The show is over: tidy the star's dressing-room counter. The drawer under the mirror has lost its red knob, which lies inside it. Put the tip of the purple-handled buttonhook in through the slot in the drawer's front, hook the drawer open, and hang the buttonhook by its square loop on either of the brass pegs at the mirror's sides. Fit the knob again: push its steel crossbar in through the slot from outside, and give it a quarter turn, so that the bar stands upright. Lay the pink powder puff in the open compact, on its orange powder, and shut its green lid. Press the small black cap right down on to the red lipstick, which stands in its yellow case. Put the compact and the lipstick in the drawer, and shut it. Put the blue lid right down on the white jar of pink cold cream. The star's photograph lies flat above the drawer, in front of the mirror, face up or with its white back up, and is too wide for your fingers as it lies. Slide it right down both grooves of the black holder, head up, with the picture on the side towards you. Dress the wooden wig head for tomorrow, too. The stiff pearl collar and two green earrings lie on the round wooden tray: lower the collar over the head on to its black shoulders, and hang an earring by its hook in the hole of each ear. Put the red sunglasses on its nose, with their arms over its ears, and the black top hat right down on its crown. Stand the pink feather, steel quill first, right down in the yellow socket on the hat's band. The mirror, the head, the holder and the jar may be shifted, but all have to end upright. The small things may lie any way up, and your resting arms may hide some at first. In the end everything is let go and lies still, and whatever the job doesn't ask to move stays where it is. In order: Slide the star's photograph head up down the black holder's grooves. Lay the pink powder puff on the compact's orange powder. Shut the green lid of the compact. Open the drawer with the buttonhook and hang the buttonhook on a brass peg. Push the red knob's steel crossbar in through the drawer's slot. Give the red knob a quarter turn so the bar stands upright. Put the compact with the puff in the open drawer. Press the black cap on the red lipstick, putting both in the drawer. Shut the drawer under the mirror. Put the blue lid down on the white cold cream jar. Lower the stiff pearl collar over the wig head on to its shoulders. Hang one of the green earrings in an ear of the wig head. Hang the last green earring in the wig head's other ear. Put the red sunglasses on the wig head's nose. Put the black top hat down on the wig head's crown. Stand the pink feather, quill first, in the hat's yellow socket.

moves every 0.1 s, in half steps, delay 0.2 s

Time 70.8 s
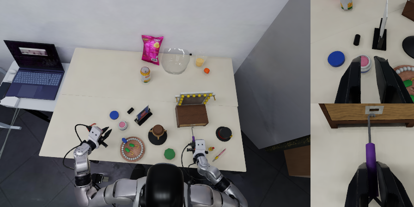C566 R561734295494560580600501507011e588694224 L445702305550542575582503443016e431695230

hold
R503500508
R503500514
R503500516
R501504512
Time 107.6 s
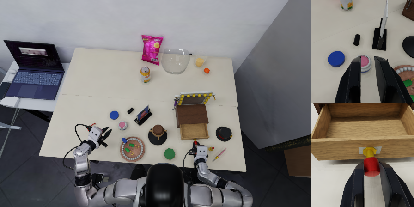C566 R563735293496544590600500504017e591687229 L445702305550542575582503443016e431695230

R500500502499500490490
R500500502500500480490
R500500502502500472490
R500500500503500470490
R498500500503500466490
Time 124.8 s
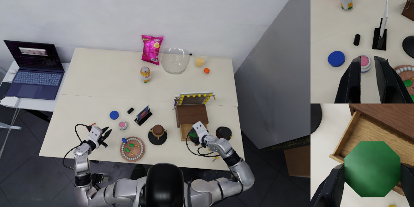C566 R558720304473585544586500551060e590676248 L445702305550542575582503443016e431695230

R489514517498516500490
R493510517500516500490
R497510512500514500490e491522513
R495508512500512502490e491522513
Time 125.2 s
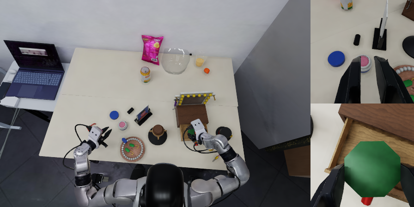C566 R557723307479586546591500542060e589680252 L445702305550542575582503443016e431695230

R495504514500510502490
R499502514500512500490
R499502510500508500490
R498502504
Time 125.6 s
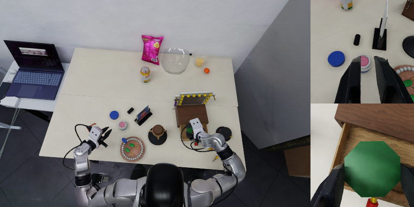C566 R556725309482586547593500536060e587683254 L445702305550542575582503443016e431695230

R502498504
R502496502
R502496502
R500496502
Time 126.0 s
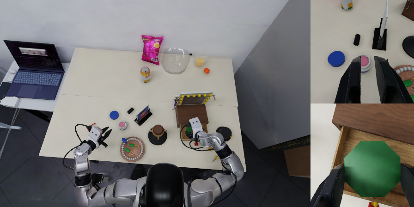C566 R556726310483586547594500534060e587684255 L445702305550542575582503443016e431695230

R500496502
hold
hold
hold
R502518500
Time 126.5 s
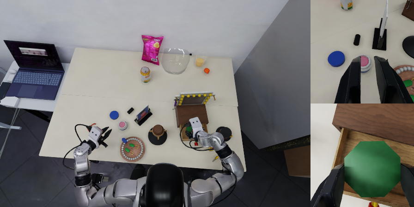C566 R556726310483586547594501533060e587684255 L445702305550542575582503443016e431695230

R502532500
R504538502
R502530504
R500528502
R500526500
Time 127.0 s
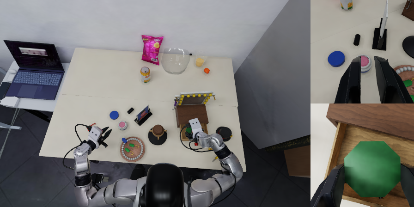C566 R556730310483586547594501533060e586686255 L445702305550542575582503443016e431695230

R500524500e494526497
R500520500e492526497
R500516502
R507512505
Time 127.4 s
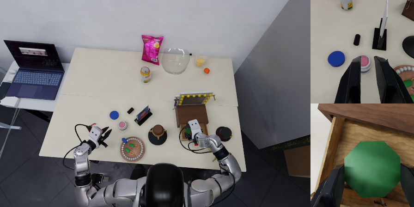C566 R556735309482587547594501533060e586689254 L445702305550542575582503443016e431695230

R502512502
R500508500
R498504500
R498504498500500500514
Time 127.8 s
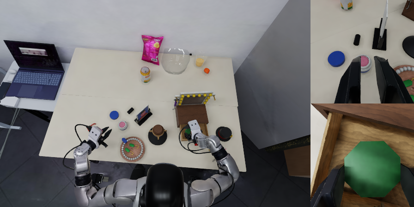C566 R556736310483586547594501533060e585691254 L445702305550542575582503443016e431695230

R498504498500500500508
R498504498500500500506
R498504498
R500504498
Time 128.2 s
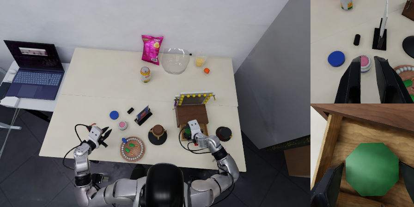C566 R556736310483586548595501533068e585692254 L445702305550542575582503443016e431695230

R500504498
hold
hold
hold
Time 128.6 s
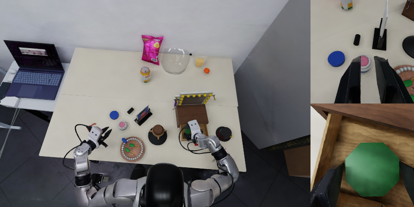C566 R556737310483586548595500533067e585692254 L445702305550542575582503443016e431695230

hold
R500480498 L510520521494498505529
R500458498 L520540542489496507529
R498448498 L522550546485494507519
R506446499 L520560546481492510500
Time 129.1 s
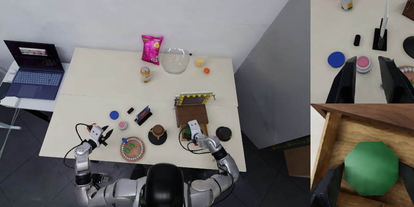C566 R557736310484586548595500533067e585691254 L447703307550543575582503443034e431695232

R518448494502500502500 L521564550479492512500
R524452496504500502500 L518558547481494512500
R537460491510498505500 L516562543481494510500
R555468485513496507500 L514560541481494510500
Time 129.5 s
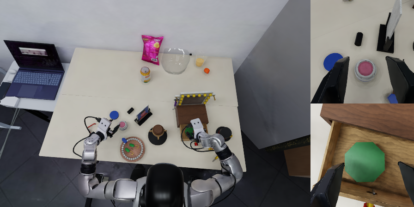C566 R559727309484586548595499532067e587686253 L451711317545552573584503446045e431696241

R577466487520496504500 L516560547481494512500
R548466502518496504500e514488451 L510546527485494507500
R547460504522496504500e512484449 L510548527487494507500
R554458495525494508500 L515546535487494509500
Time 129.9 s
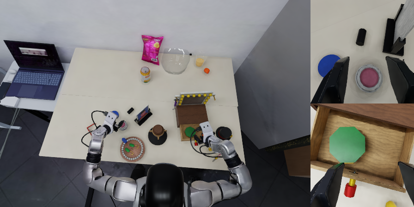C566 R569725304481584551594501533067e591681243 L455719325541560569585502448045e433696251

R581456487526496504500 L521550550485494511500
R545448510528494504500 L511542529487496509500
R543438514533494505500 L509546529487496509500
R554442497533496507500 L513546539487496511500
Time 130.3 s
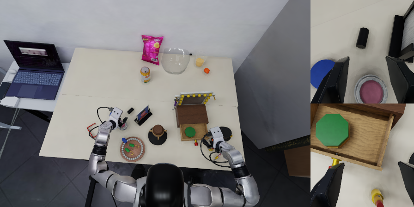C566 R579723300476579556594504535067e593678231 L458726332536567565587502450045e437697260

R571444486535498507500 L523546552487496511500
R559430491541496506500 L511534531491496509500
R547434488539494505500 L501520512495498507500
R537446485533496505500 L498502504
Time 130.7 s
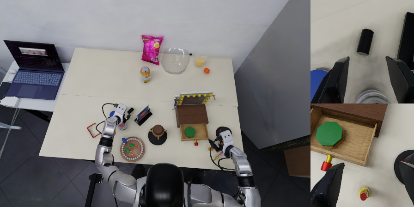C566 R586716297469568567592505538067e592679222 L461733338531573561588502452045e443698267

R527460490522498502500 L505496506
R511468491516498501500 L507492507
R499474490514498503500 L507490507
R493476491514498503500 L507492505
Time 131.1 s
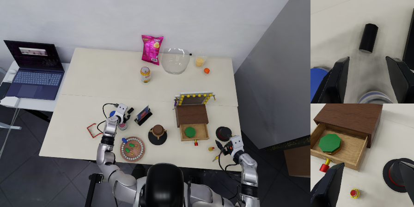C566 R591709295465554576591502541067e590682216 L460735339529575559589502453045e444698269

R491478493512498503500 L504496504
R493480493510498501500 L502496502
R493482493510498503500
R493482491510498503500
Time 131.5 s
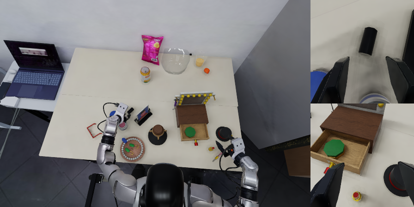C566 R590706293463548580591501542067e588684213 L461735339529575560588503453045e444697269

R495486492508500501500
R497490494
R500494498
R502496498
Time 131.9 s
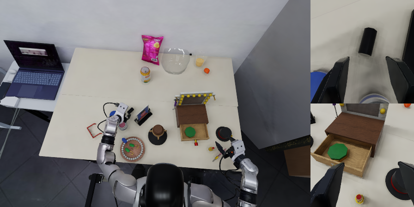C566 R589704292461543581590500543067e587685211 L461735339530575560588503453045e445697269

R504498498
R504498498
hold
hold
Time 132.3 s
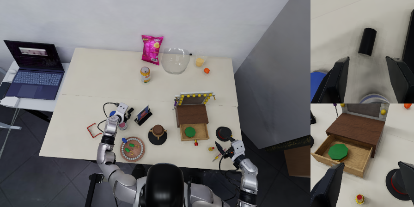C566 R589703292461543582590500543067e587685211 L461734339530575560588503453045e445697269

hold
hold
L507516513
L514534527
L515544531
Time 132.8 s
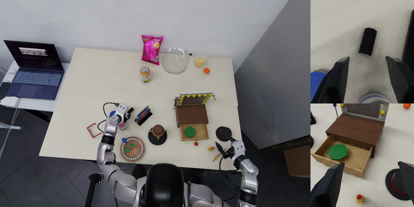C566 R589703292461543582590500543067e587685211 L461734340530574560588503453045e445697270

L510546523
L505536516
L505530512
L502520504
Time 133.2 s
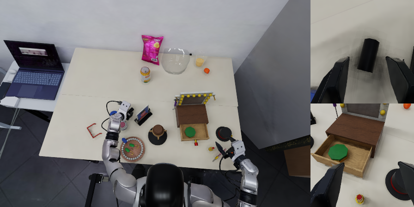C566 R589703292461543582590500543067e587685211 L464739345530574561588503453045e450698274

L502514500
L504508498
L504506498
L504506498498502500460
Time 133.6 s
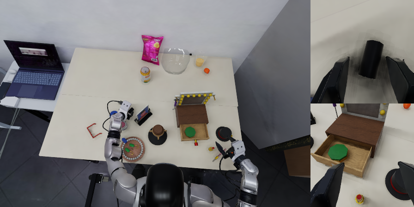C566 R589703292461543582590500543067e587685211 L464742346529574561588503453045e452698276

L504506498498502500460
L504504500498502500467
L502502500498500500478
L502502498500500500478
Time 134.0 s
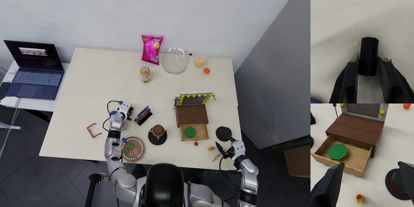C566 R589703292461543582590500543067e587685211 L464742346529574560588503453022e453698276

L500502498500500500478
L502486498
L500472498
L500448500
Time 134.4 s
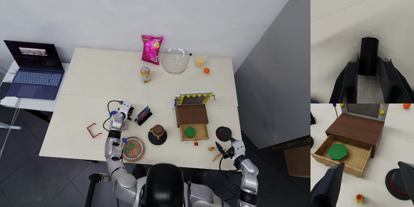C566 R589703292461543582590500543067e587685211 L465742346529574560588504452022e453697276

L500432502
L502448502
L504470502
L504488502
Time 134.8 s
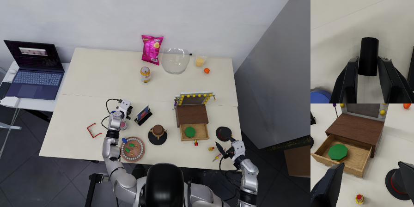C566 R589703292462543582590500543067e587685211 L464735346528575559588505453022e451696276

L500490504
L500492504
L500492504
L500492504
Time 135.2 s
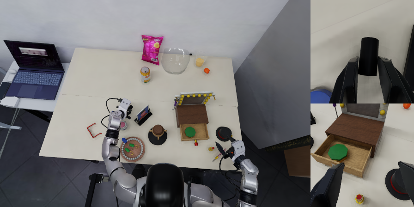C566 R589703292462543582590500543067e587685211 L465734346529575559588504452022e450695276

L500494502
L500496502
hold
hold
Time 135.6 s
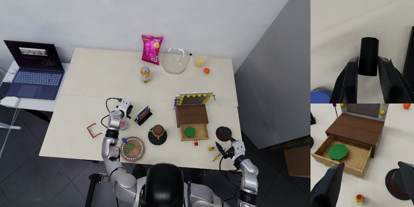C566 R589703292462543582590500543067e587685211 L465733346529575560588503453022e450695276

hold
L503462494507510511490
L507424489516518523490
L517410486521526530490
L527426484519530530490
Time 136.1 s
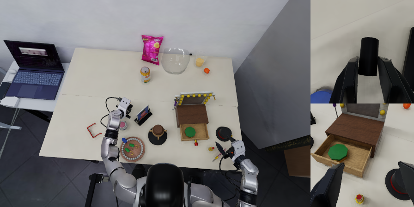C566 R589703292462543582590500543067e587685211 L464728346528574562587508451022e449694275

L529436487519530530490
L531436491521532528490
L531442491521530530490
L531446491521530530490
